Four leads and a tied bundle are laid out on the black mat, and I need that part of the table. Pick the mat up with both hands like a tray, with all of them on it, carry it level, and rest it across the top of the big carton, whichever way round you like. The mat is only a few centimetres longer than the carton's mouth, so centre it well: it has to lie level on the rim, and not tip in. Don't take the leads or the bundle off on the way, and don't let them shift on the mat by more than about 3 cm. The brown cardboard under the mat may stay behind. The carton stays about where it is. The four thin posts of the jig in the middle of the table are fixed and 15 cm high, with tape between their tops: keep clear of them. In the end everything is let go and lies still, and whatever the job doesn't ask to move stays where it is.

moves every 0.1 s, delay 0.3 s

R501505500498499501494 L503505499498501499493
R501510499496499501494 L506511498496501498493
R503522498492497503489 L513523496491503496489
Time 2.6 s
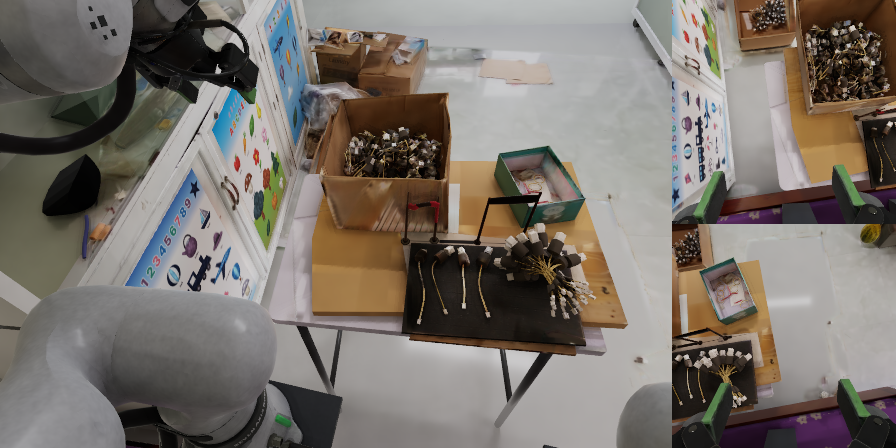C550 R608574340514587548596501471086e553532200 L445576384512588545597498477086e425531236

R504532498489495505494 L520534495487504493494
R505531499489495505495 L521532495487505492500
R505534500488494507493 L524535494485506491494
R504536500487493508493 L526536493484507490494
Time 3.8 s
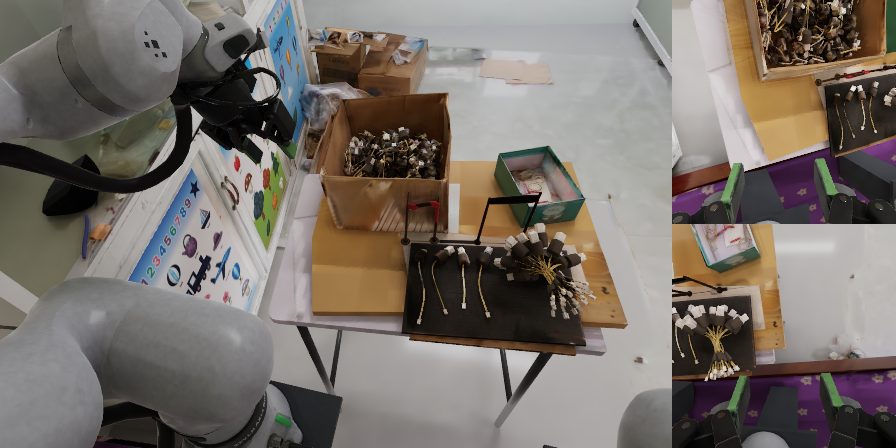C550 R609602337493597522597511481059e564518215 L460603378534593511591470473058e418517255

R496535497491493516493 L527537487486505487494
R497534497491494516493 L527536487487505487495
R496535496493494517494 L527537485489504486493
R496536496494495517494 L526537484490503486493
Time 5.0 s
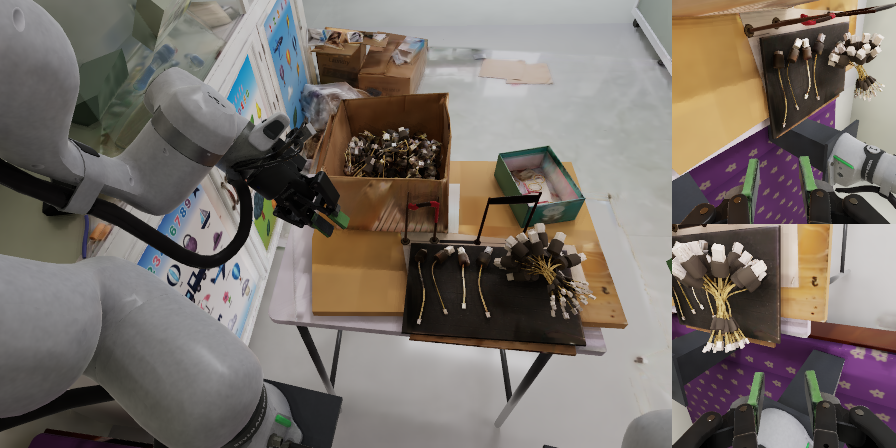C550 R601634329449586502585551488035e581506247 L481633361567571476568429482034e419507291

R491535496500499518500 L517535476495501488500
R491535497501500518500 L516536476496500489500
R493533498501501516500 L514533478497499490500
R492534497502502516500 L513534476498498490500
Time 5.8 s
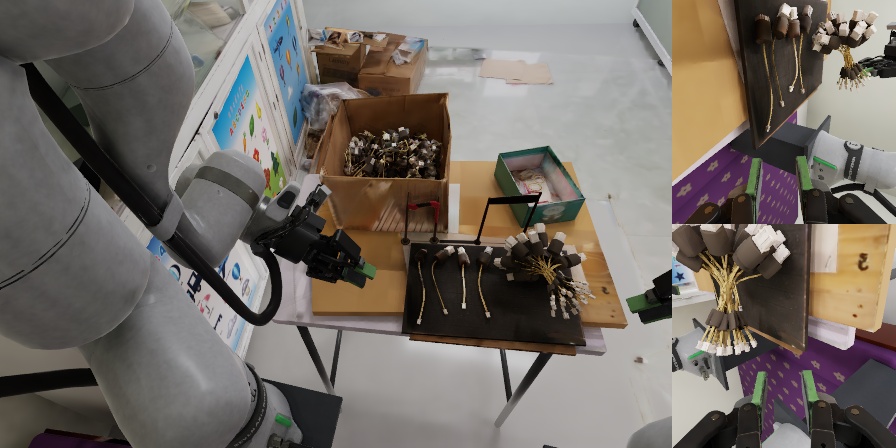C550 R591652324422562506561578488030e585511285 L491651346582551474550414491029e441508317

R496514505505503509500 L507515488502498495500
R496511506506503508500 L508512490502498495500
R497510505505503507500 L507511490502498495500
R497508505505503507500 L506509491502498496500
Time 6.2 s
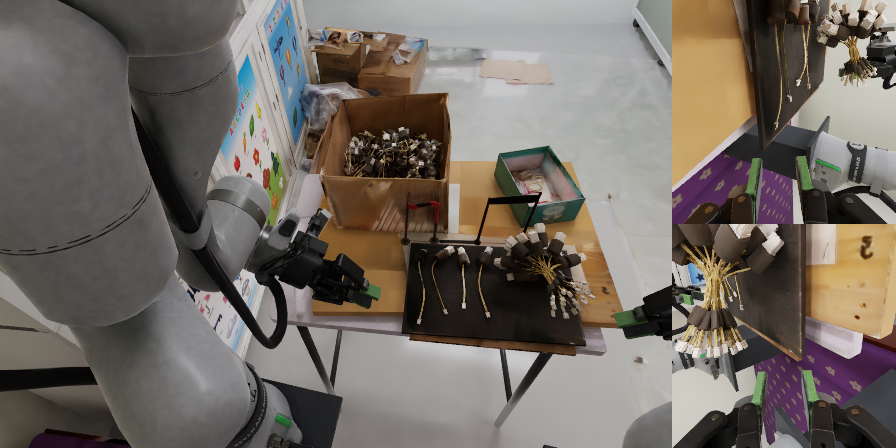C550 R588658322416553509552585488030e587518299 L493658341585547476546412492029e452512326

R498507506504503506500 L505507492502497496500e509510515
R498507506504503506500 L505506492502497496500
R498507506505503505500 L505505493502497496500
R498506506505503505500 L505504493502497496500
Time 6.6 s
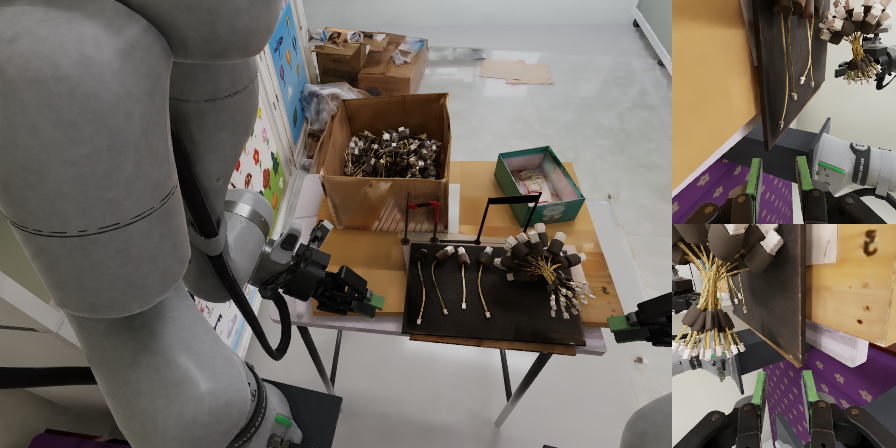C550 R586661322413548512547588490030e590522305 L494661338586545478545411492029e457515330

R500504506504503504500 L505502495502498496500
R501502507503502503500 L504501497502499497500
R502501507503502502500 L504499499501499497500
R503500508503501501500 L504498501
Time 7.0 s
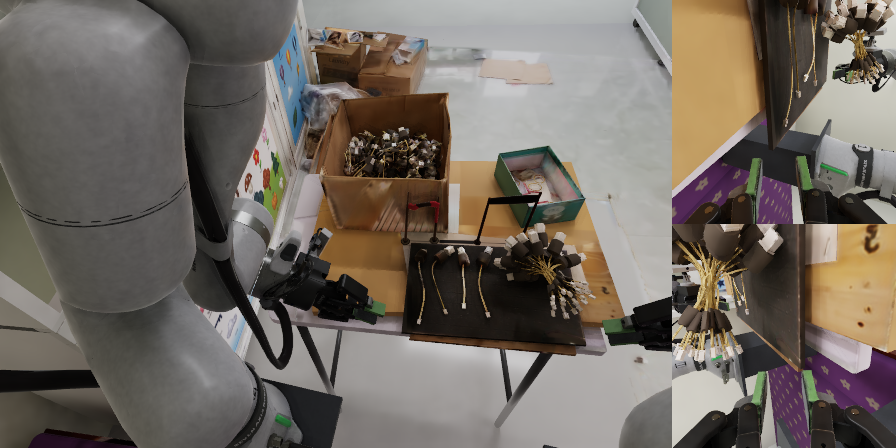C550 R584662322411544515543590490030e591524307 L494663336588544480543410492029e458517332

R502500507503501501500 L505498501501499497500
R502500507503501501500 L505498501
R502500506 L504499501
R502500503 L502500500
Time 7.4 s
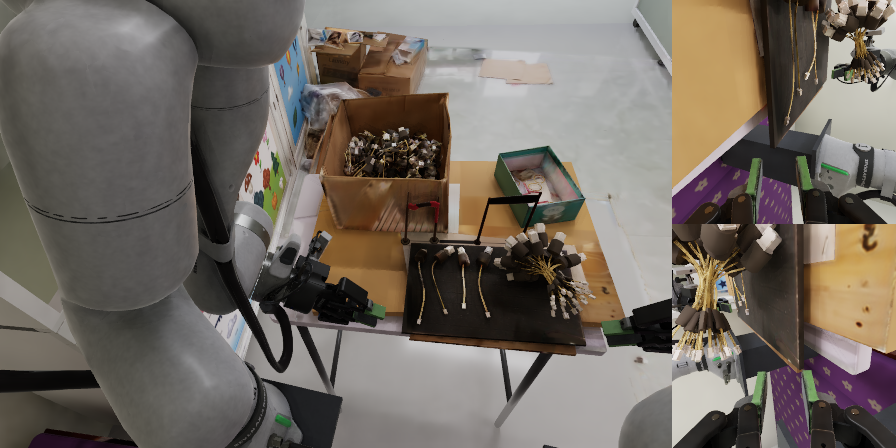C550 R584663322411543515543590491030e592525308 L494663336588543481543410492029e459518333

hold
hold
hold
hold
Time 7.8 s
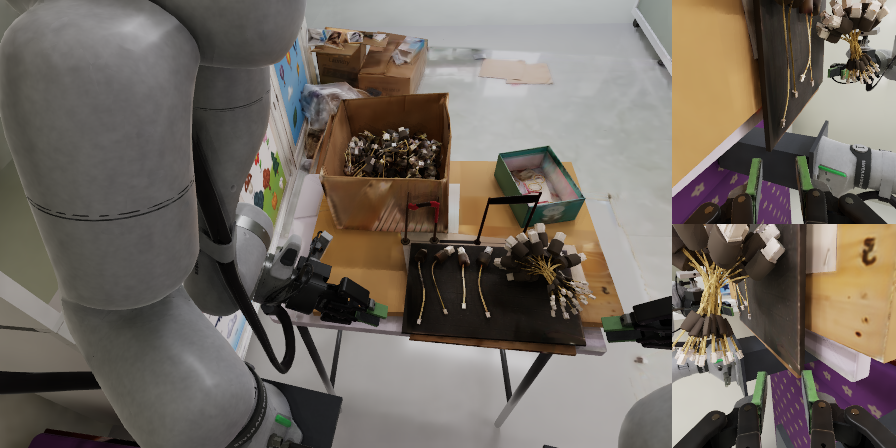C550 R585663323411542517542591492030e593526309 L495663336589542482541409492029e459518334

hold
R495506500 L507505500
R492512500 L514510499
R487516500 L519514498
R485519498 L519516496
R486518497 L517516495
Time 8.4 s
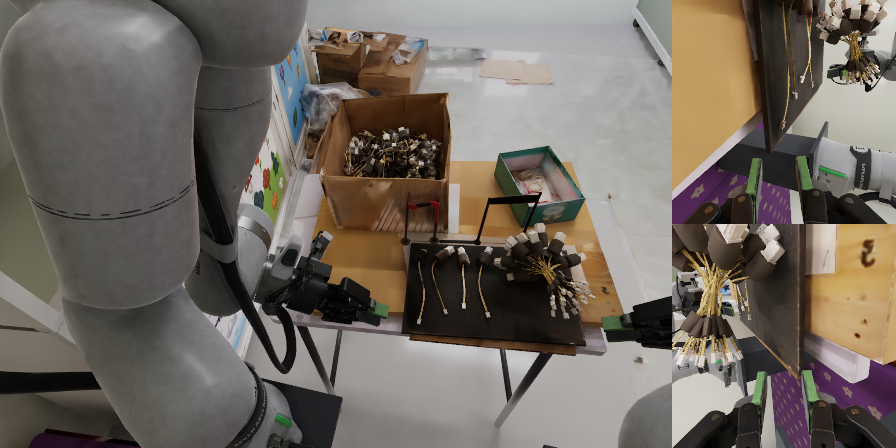C550 R584663324411542517541591493030e593527310 L497663336589542483541409492029e461519335

R489516497 L514515495
R492513497 L511512495
R493510497 L509509496
R493509498 L508508496
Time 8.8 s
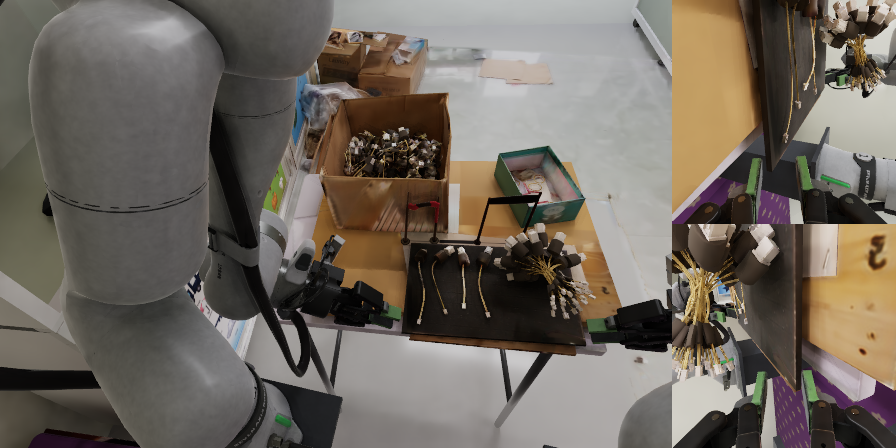C550 R580667325410540517540592493030e593529313 L502667336590541483540409492029e465522337

R493508498 L508507496
R492508497 L508506496
R492508497 L507506496
R494506496 L505504496
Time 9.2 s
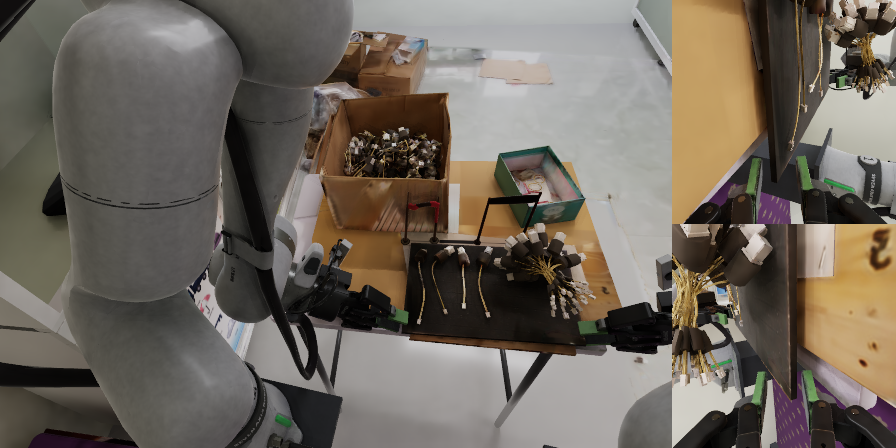C550 R578669325410540517540592493030e593531314 L505669335589541483540409492029e468525338

R495505495 L503503497
R497504494 L502502497
R498503494 L501501497
R498503494 L501501497
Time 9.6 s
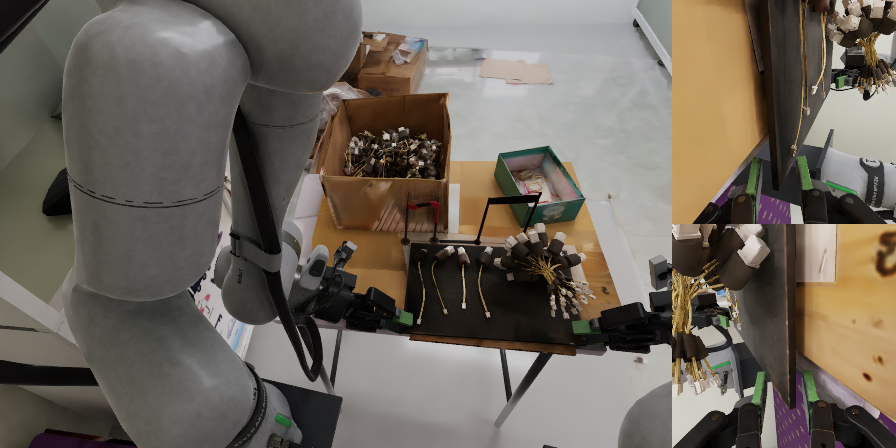C550 R576670326410540517539592493030e593531315 L506670335589541482540409492029e470526338

R498503494 L501501497
R498502496 L501501498
R498500498
R498499500
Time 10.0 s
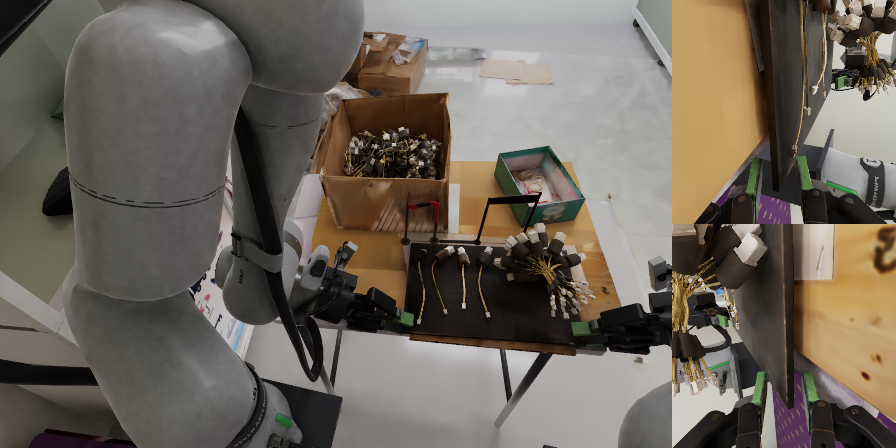C550 R576671325410541517540591493030e593531315 L506670335589541482540409492029e470526338

R498498501 L498500501
R499497502 L497500502
R500497502 L497500502
R501497501 L498500501
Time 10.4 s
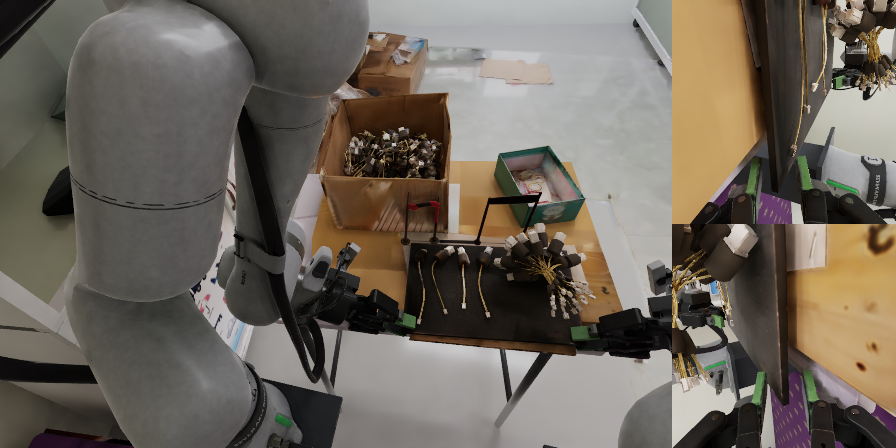C550 R576672324411542516541591492030e592531315 L507670334589541481541409491029e471526338

R501498500
hold
hold
hold
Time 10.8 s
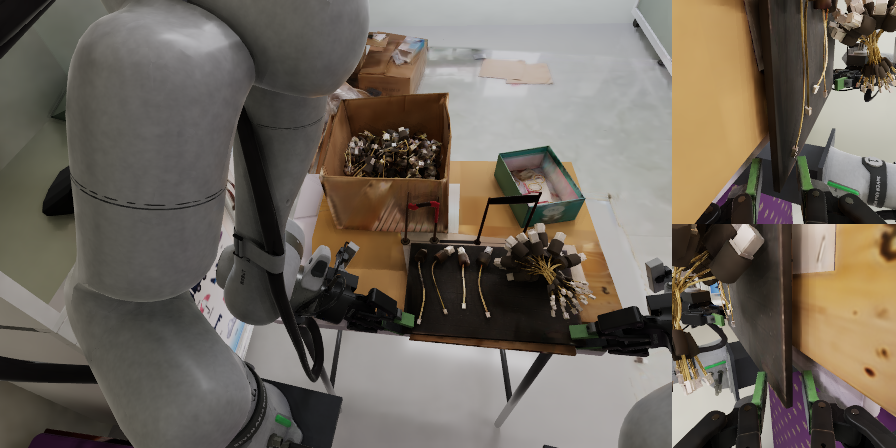C550 R575671325411542517542591493030e592531314 L506671335589542482541409491029e471526338

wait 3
R501500500499501501471 L499500499500500501471
R501500500499501501471 L499500499500500501471
R500500500499501501474 L500500499500500501474
R500500500499501501484 L500500499500500501483
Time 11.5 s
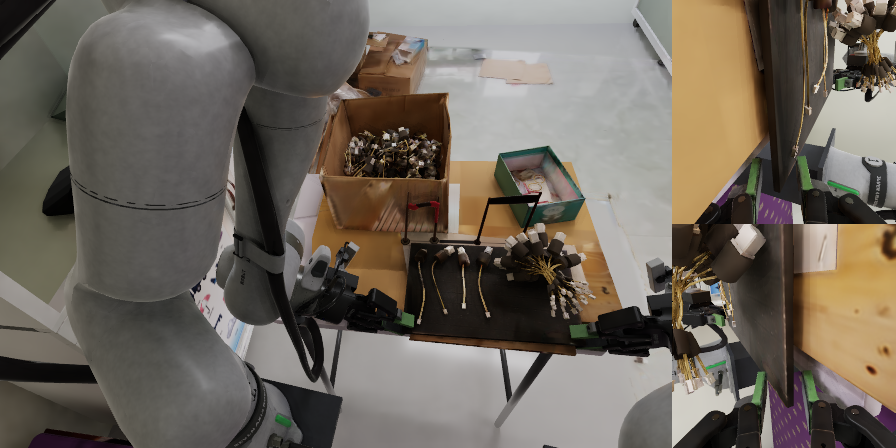C550 R576671325411543517542590493027e592530314 L506671335589542482541409491026e471526338

R500500500500500501488 L500499500500500500489
R500500500500500501489 L500499500500500500490
R500500501500500501490 L500499500500500500491
R500500501500500501490
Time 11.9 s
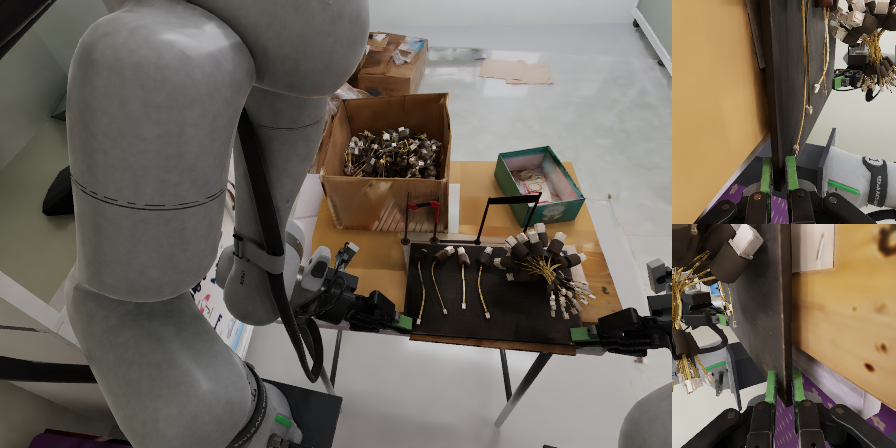C550 R576671324411543517542590492011e592530314 L506671334589542482541409492009e471526338

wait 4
R500496501501500501490 L500495500500500499492
R500492501501500503490 L500491500500500497492
R494481501502499506490 L494479500499500493492
R488471501503499510490 L488468501498500490492
R478459502503498513491 L477454502498500485492
R470450502504498515491 L469444504497499481492
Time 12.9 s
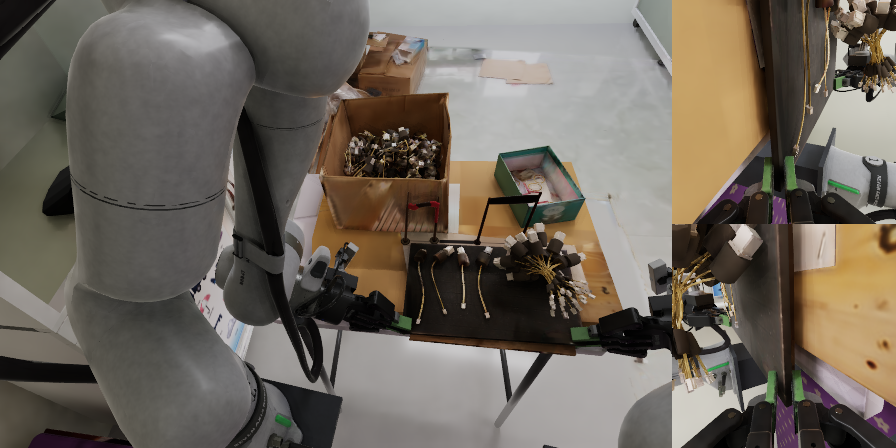C550 R575670325410540518539592492010e593530314 L506670334589542481541409492008e469525338

R460442503504498515492 L460436506497498479492
R452436502504498515493 L453433508498497479492
R446433502504499514493 L447431509499497480492e438480495
R443432502504499513494 L444430511499497481493e438479488
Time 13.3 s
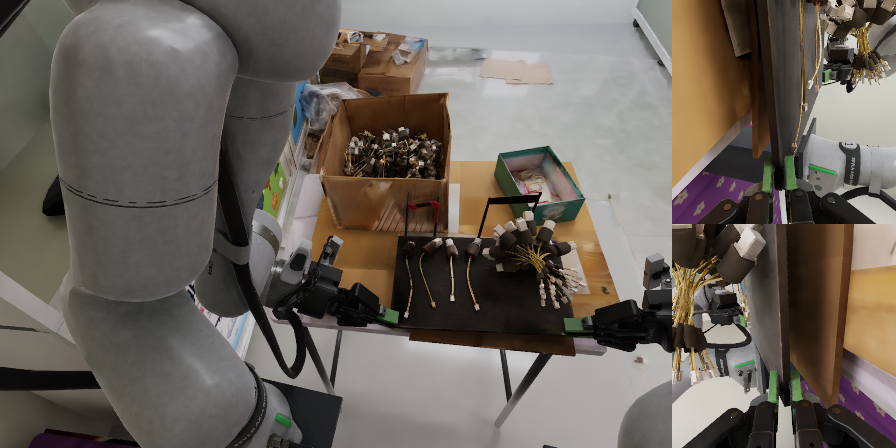C550 R568659326405525519524597495008e593528312 L497659334593529478529404494007e461523339

R441435503504499510495 L443433513500497484493
R440438505503500507495 L442436516500497487494
R442444506502501503500 L445441517500498491495
R445448505 L447444517500498493500
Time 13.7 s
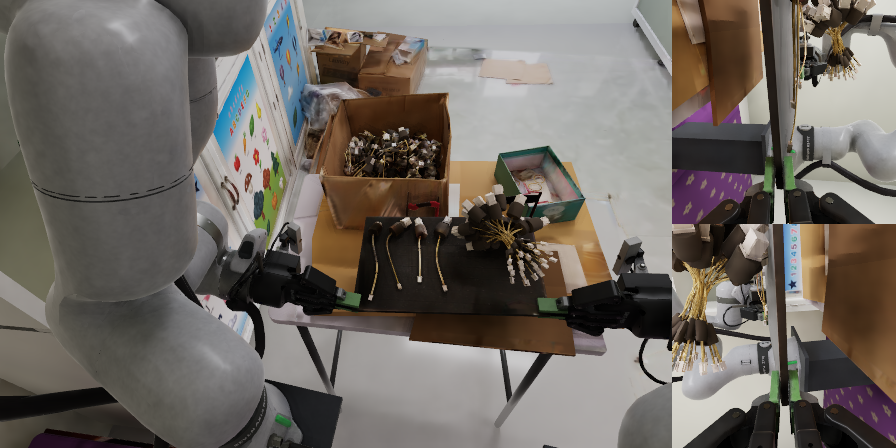C550 R552642328402508518508600499005e589521304 L481642335597513478513401497005e447518338

R452452507 L455448519500499495496
R458455509 L460452520500499496497
R470459519 L473456530500499497497
R480463527 L483459538500499497497
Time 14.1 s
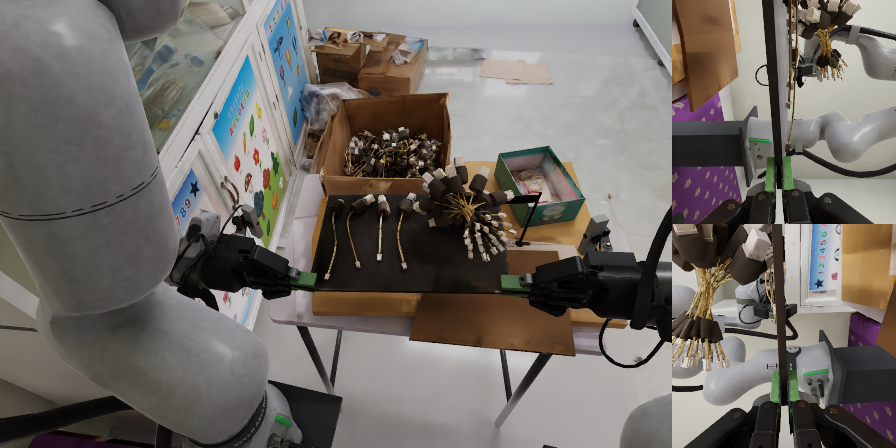C550 R537628331402503518503600500004e582512291 L466628338597508479508400498003e435512329

R487472525 L490467535
R492479530 L495473539
R497484537 L499478544
R500486544 L502480551
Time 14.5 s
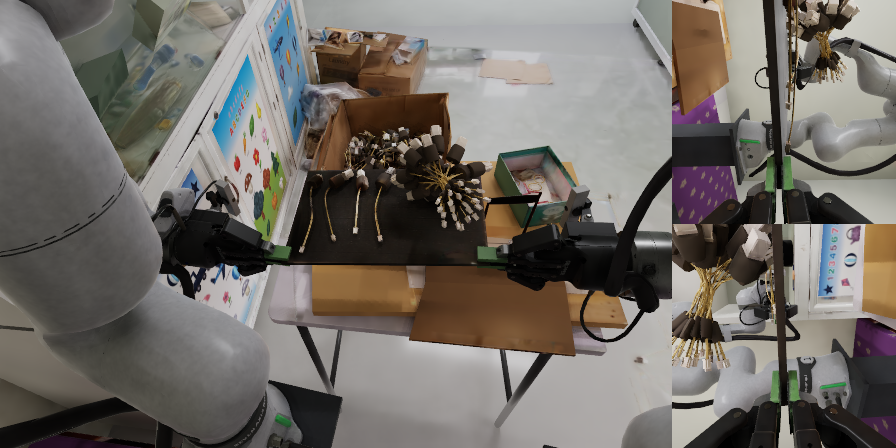C550 R531618338402504519504600500004e578507279 L460619345598507480507400497003e429509320

R499491536 L501485542
R499496537499498499497 L501490541
R498501538 L500495542e516512535
R499503543 L501497547
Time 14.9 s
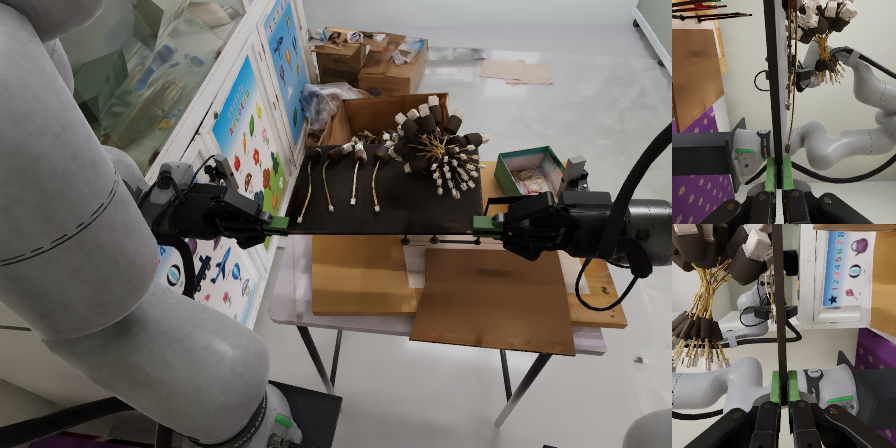C550 R532613348402504520505600501004e577507278 L461614356598507481506400497003e429509320

R499504547 L501498550
R498505549 L500499552499500498497
R498506550499497500497 L500499552
R498506550499497500497 L500500553
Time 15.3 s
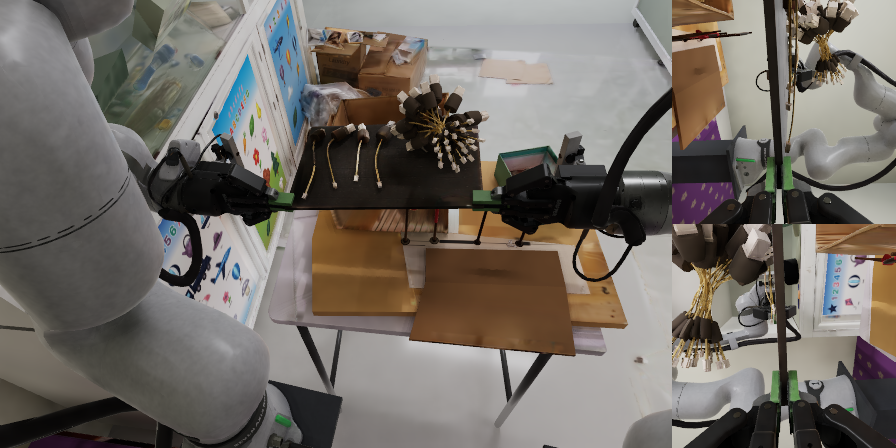C550 R534612359402505521505600501004e577509283 L463612367598507481507400496003e433511325

R498506550499497500497 L500500553498500497497
R497506549499497500497 L500500552498500497497
R497505548499497500497 L499500551498500497497
R497505546 L499499550498501497497
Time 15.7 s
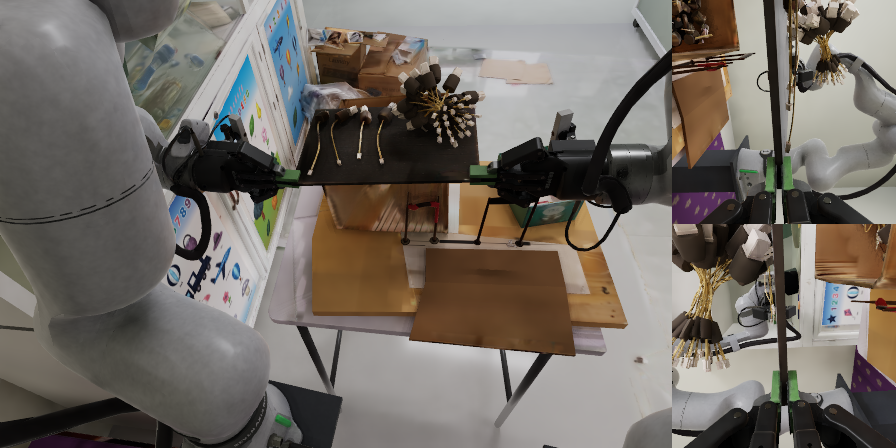C550 R535612373402505520506600501004e577512292 L465612381598508481508400496003e437514333

R497505546 L500499549498501497497
R498507548 L500501551499501497497
R498509549 L501504553499501496497
R498510545 L500505549499501496497
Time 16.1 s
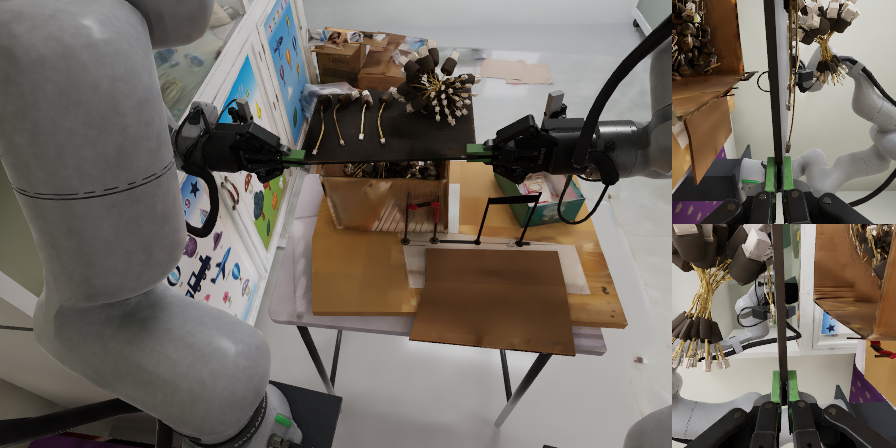C550 R537612386402505520506600501003e577516301 L466612394598509482508400496003e440519341

R497518538 L499513541498501496497e496531535
R496523529 L499518532498501496497e495530533
R495524522 L498520525498501496497
R495523517 L498519520499501496497
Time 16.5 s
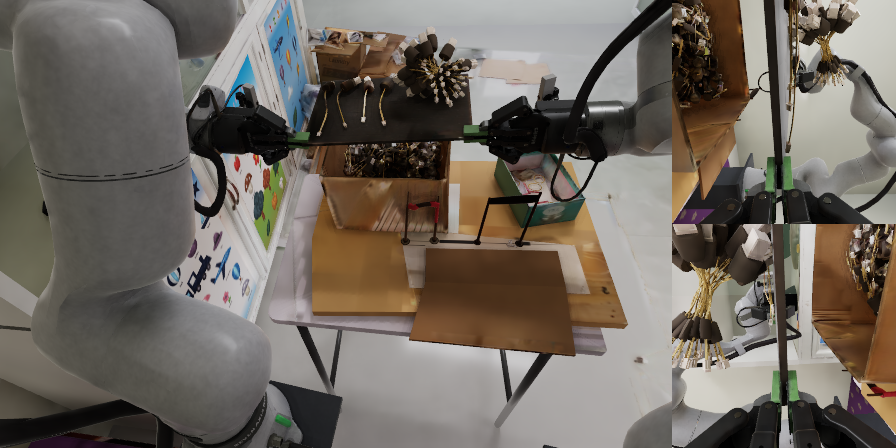C550 R538614398402506519506600501003e578522308 L468614406598509482509400496003e442524347

R495518514 L498514517499501496497
R495515510 L498511513499501496497
R495513507 L498509510500501495497
R495512504 L498508508500501495497
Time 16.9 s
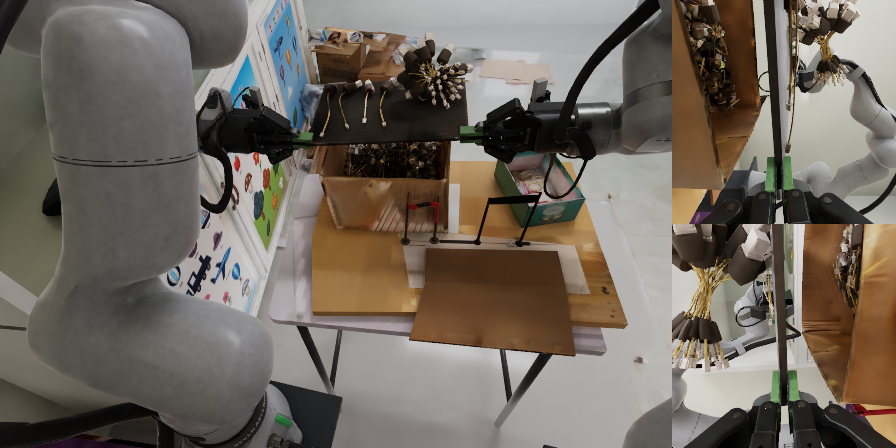C550 R539620403402506519506600500004e578527314 L468620411598509482509400497003e442529353

R495512503 L497508506500501495497
R495512502 L497509506500501495497
R494511502 L497508505501501495497
R494508502 L497505505501501495497
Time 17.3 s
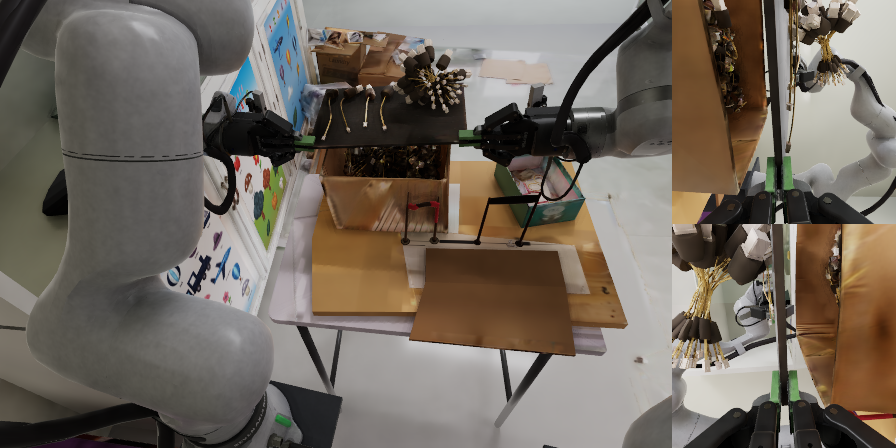C550 R539623405402506519506600499005e578530317 L468623412598510482509400498003e442532355

R494506502503498500496 L497503505502501495497
R495504501503498500496 L497501505502501494497
R495502501503498500496 L497500504502501494497
R495502501503498500496 L497499504502500494497
